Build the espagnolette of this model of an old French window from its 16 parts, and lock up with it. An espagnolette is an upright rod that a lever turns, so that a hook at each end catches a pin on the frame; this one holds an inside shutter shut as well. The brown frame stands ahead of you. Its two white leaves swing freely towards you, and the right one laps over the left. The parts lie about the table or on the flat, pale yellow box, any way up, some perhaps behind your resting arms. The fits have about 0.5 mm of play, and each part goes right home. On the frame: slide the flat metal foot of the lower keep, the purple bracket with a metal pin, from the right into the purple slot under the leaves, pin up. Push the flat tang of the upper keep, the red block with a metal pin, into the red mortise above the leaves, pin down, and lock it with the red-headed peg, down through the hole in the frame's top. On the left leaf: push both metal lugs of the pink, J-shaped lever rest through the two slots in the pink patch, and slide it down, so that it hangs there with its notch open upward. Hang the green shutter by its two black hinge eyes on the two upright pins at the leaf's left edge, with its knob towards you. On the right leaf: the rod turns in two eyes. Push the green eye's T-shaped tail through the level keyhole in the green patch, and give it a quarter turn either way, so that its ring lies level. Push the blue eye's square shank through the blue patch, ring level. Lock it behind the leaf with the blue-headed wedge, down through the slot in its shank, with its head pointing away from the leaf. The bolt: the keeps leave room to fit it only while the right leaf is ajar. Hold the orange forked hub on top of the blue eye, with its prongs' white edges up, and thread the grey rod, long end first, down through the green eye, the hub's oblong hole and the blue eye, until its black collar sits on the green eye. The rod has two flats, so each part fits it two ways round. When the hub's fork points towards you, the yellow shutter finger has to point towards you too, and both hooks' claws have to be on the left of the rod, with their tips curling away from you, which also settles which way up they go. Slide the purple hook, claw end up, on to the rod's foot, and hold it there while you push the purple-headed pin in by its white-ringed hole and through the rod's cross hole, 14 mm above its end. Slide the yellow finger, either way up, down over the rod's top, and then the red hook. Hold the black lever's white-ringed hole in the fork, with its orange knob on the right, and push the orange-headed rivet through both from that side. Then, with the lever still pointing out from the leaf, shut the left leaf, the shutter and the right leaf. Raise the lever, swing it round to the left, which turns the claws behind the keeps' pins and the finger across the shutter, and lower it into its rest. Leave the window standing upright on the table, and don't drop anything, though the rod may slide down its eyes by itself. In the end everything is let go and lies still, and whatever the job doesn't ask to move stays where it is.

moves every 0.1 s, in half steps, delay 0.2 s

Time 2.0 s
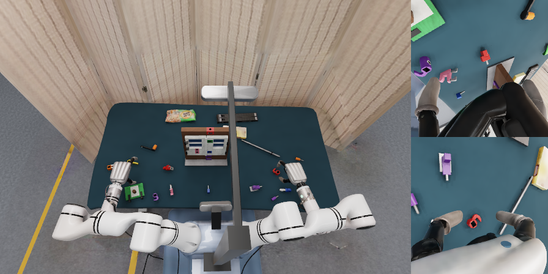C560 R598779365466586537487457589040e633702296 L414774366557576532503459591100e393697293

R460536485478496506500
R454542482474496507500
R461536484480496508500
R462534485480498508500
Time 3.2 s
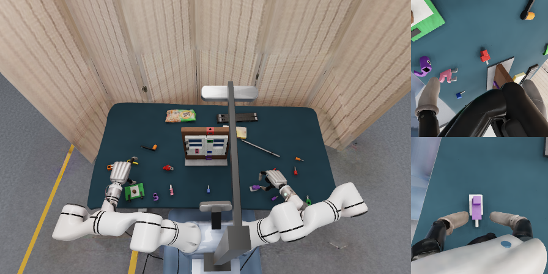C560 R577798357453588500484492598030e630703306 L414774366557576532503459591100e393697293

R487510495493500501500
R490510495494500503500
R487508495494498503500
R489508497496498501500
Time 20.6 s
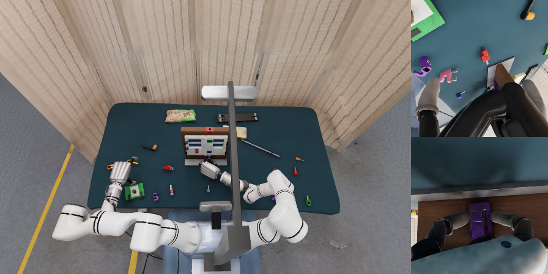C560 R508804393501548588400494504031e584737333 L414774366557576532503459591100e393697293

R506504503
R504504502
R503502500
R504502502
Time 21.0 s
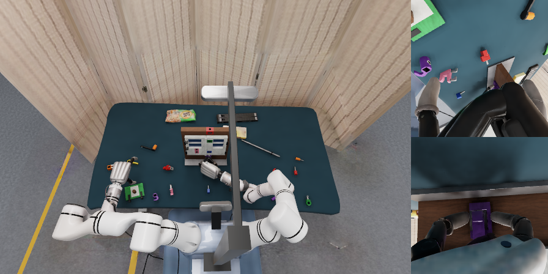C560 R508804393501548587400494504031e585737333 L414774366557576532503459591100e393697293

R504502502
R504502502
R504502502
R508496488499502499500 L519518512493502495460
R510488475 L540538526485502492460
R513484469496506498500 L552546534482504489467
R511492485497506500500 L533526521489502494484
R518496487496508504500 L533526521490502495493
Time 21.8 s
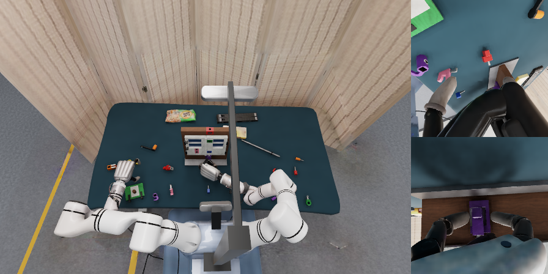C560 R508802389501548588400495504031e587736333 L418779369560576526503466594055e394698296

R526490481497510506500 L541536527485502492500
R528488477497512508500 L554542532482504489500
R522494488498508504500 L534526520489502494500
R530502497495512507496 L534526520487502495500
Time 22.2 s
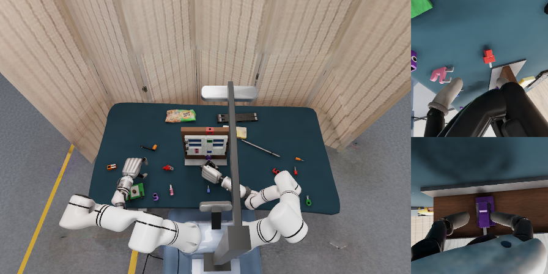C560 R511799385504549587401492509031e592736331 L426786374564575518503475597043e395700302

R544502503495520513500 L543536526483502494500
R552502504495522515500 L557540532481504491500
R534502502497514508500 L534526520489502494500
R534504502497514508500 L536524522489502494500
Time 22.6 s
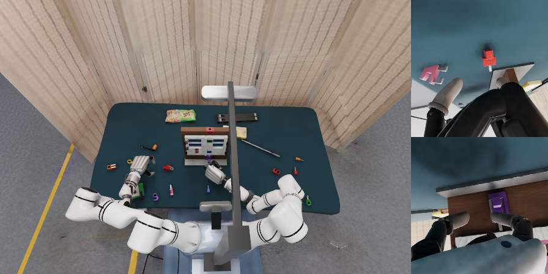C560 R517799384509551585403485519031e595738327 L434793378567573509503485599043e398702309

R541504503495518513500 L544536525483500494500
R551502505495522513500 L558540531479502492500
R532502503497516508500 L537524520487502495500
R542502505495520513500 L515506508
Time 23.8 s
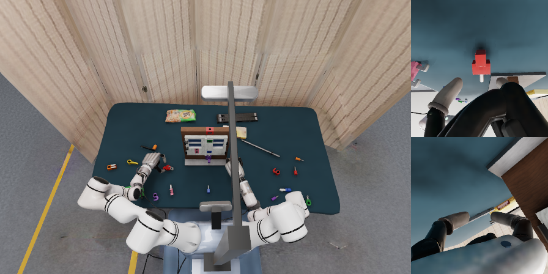C560 R547798388529565571433461563031e600746311 L445802385572570498504499600042e403705319

R572504508495536521500
R570506506496534522500
R570506506496534522500e499502496
R572506505495536521500e499502499
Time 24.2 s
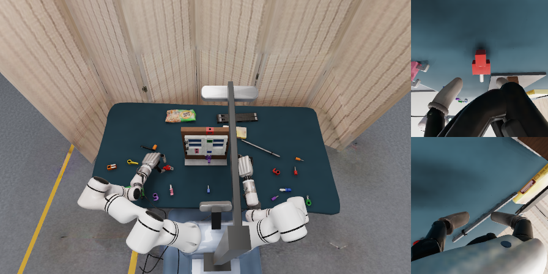C560 R560798389534571561457454577031e599748307 L445802385572570498504499600042e403705319

R566502505496534522500
R565504503498534521500
R569506502498534521500
R564508502498534521500
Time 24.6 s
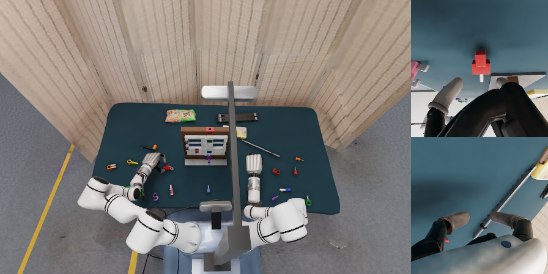C560 R574799391536578551483451586031e599749306 L445802385572570498504499600042e403705319

R565506500499536520500e491500511
R561506499499536520500e491500517
R559504500501534518500
R558506499502534520500
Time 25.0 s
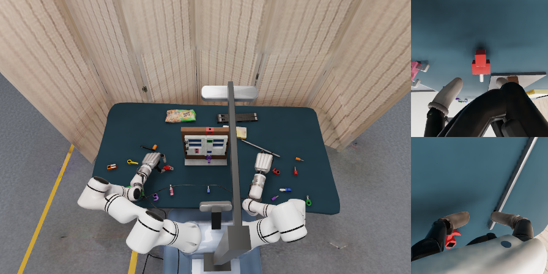C560 R587799391535584542512451586031e597750305 L445802385572570498504499600042e403705319

R557506497501536518500
R553506495501536518500e490494525
R550506495502534520500e494490532
R551504494501534518500
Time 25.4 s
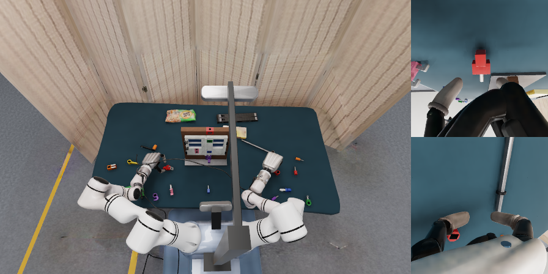C560 R598800391533588535539454580031e595750307 L445802385572570498504499600042e403705319

R553504493501536518500
R549504491503536519500
R546506488503536519500e497486530
R543506485502536520500e501482534
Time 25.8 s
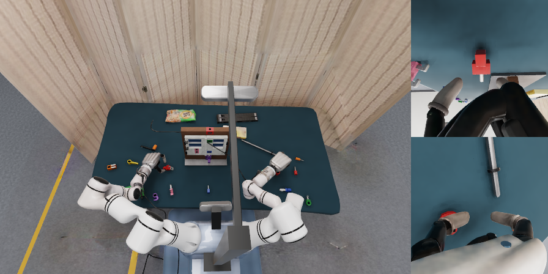C560 R608801390529591529563459566031e594749312 L445802385572570498504499600042e403705319

R545504487502534517500
R543506485503534519500
R540506482502536520500
R539506481502536520500e509478527
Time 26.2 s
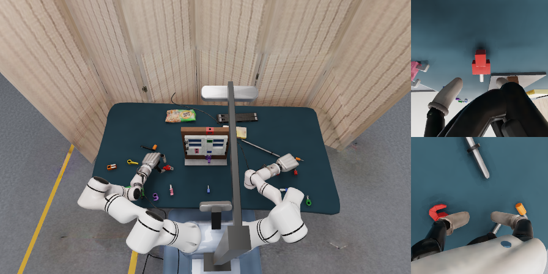C560 R617802388523594524582468547031e593747317 L445802385572570498504499600042e403705319

R538508479502534520500e514476528
R539506478502534520500
R536506478505534520500
R520504487502520511500
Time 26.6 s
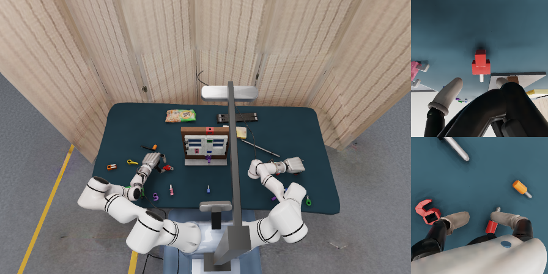C560 R624803384515597521595480525031e594744321 L445802385572570498504499600042e403705319

R519504488501518510500
R519506488502520514500
R522506485504522513500e516480512
R512504492502512509500e512484510
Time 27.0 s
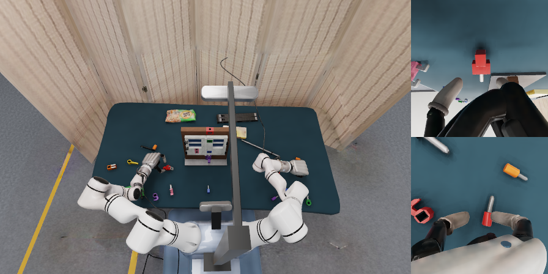C560 R629804381509597521599489509031e595742323 L445802385572570498504499600042e403705319

R509502492500508506500
R509504492501510507500
R513506491501512507500
R512504492501512507500
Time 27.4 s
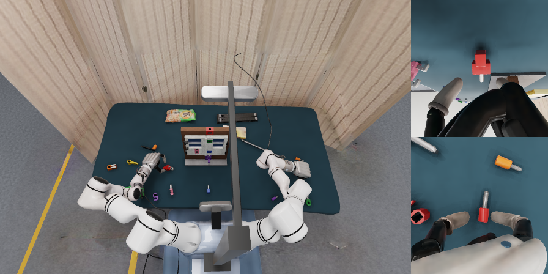C560 R632805379505597522600495499031e597739324 L445802385572570498504499600042e403705319

R510504493502512509500
R510504493502512509500
R507504496501506504500
R503502497
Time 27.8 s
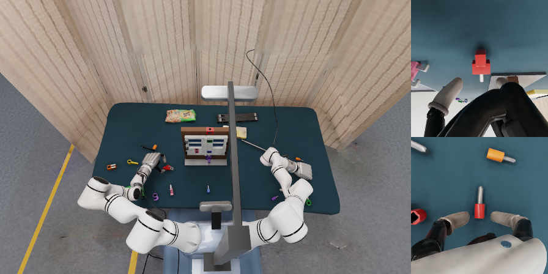C560 R634806377502597522600501490031e598739325 L445802385572570498504499600042e403705319

hold
hold
hold
L507510502
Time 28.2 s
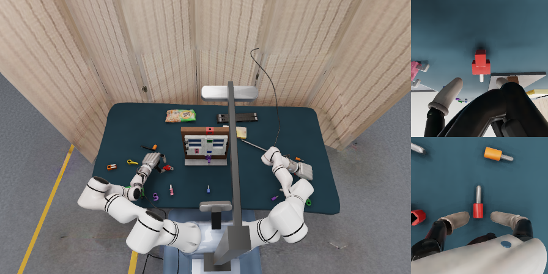C560 R634806377501597523599501490031e598738325 L445802385572570498504499600042e404705319

L511520503499500499500
L513520502
L510516502
L508514500
L506512500
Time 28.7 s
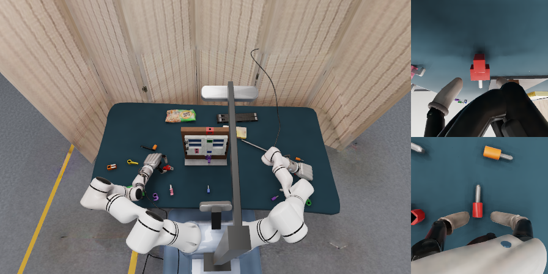C560 R635806377501597523599501490031e598738325 L447805385572569497504500600042e405709320

L506512500
L506512500
L503508500
L501504501
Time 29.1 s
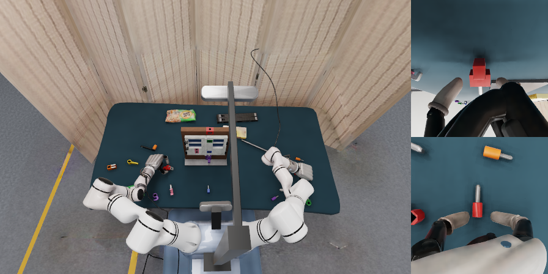C560 R635806377501597523599501490031e598738325 L449808385572569497504500600042e406711320

L501504501
L501504501501502499488
L499502501501502499488
hold
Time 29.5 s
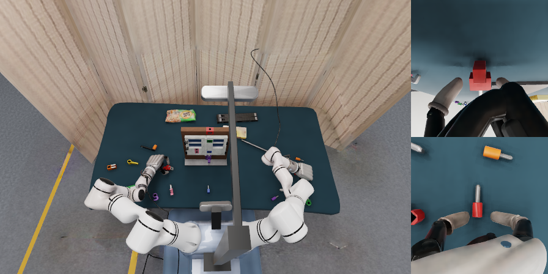C560 R635806377501597523599501490031e598738325 L449808385573569497504499600036e406712320

hold
hold
hold
L499502499500498500471
L501500499500500500471
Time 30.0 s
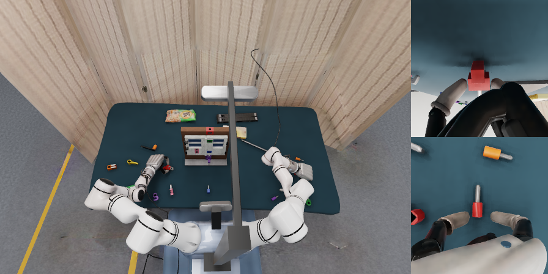C560 R635806377501597523599501490031e598738325 L449808385573569497505499600030e406712320

L500500500500500500479
L500500500500500500479
L500500500500500500479
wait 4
L503466500504502504490
L508434500510506508490
L518432508521510511490
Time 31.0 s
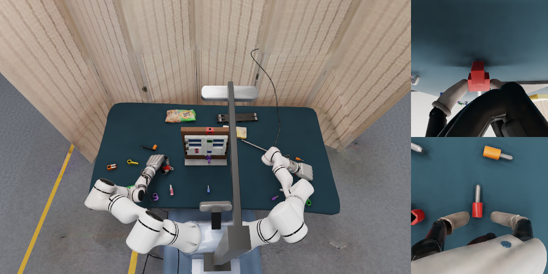C560 R635806377501597523599501490031e598738325 L449808385572569497505499600025e406712320

L522454507528514515490
L530466500527514518490
L529468496527514518490
L533464497529514517490
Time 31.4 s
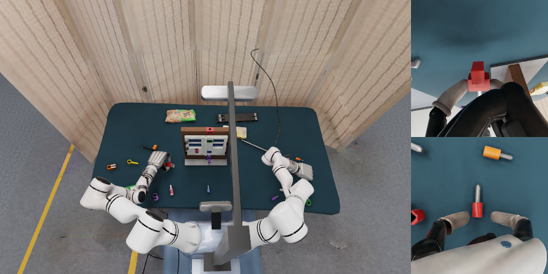C560 R635806377501597523599501490031e598738325 L453797385562578503516483597025e405708319

L531466496529514520490
L533464494529514520490
L531464496529514520490
L531464496529512520490
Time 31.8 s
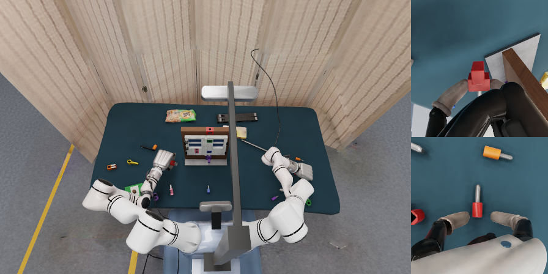C560 R635806377501597523599501490031e598738325 L459790385552585513529469591025e405712319

L533464494527512518490
L534464493526512520490
L533462494527512521490
L536460495529512520490
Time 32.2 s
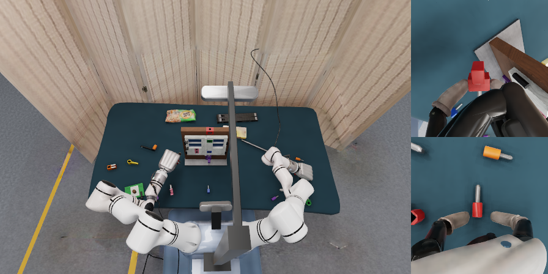C560 R635806377501597523599501490031e598738325 L465783383537588528545456578025e407716319

L534460496529512520490
L537462496529510520490
L536462497529510520490
L537462496527510521490
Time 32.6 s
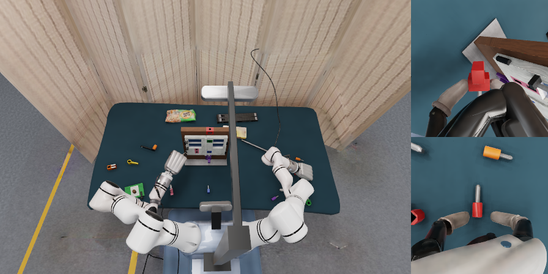C560 R635806377501597523599501490031e598738325 L471776383527587542557451566025e409719320

L534460499529510523490
L537460496529512520490
L536462497529510520490
L536462497527508521490
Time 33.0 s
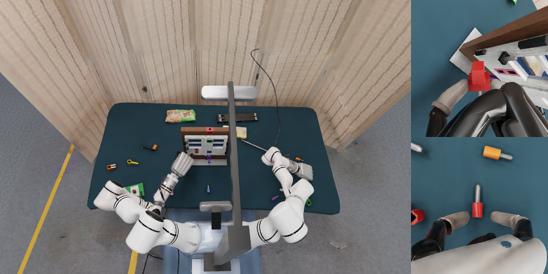C560 R635806377501597523599501490031e598738325 L478768382516580558570449551025e412721322

L536460497527510521490
L523476498518506511490
L510492499506502503490
hold
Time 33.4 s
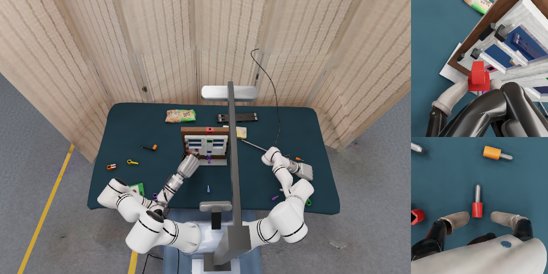C560 R635806377501597523599501490031e598738325 L484761381509570571580452537025e414722324

hold
hold
hold
L513484499512504510490
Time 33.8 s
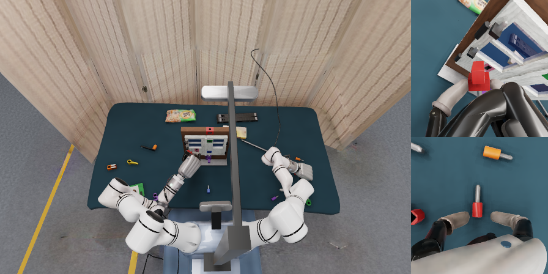C560 R635806377501597523599501490031e598738325 L485761381509569572580453536025e415722325

L526470498524508521490
L536464495529510523490
L536466495529508523490
L536466495529508523490
L537466496529508523490
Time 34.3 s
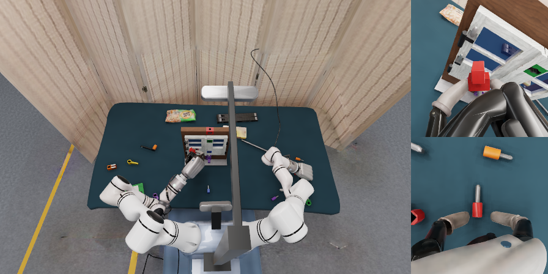C560 R635806377501597523599501490031e598738325 L489755381502556583588460525025e416722327

L536466497529508523490
L534466499529508523490
L534466502529506523490
L534466502529506523490
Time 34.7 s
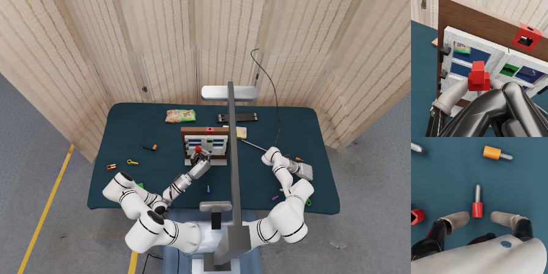C560 R635806377501597523599501490031e598738325 L496748380498538593595472513025e419720330

L532470509529506523490
L532472514527506524490
L527478521522502521490
L519486524516500515490
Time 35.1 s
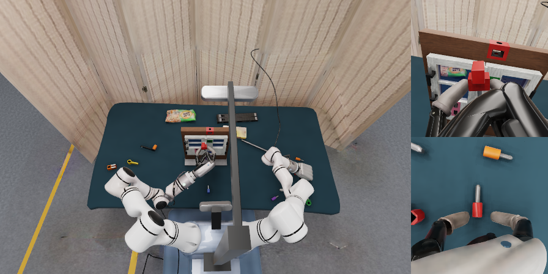C560 R635806377501597523599501490031e598738325 L503742381497518598599487505025e421717334

L513492520512500510490
L507496510505502506490
L505496509504500504490
L505498512504500504490
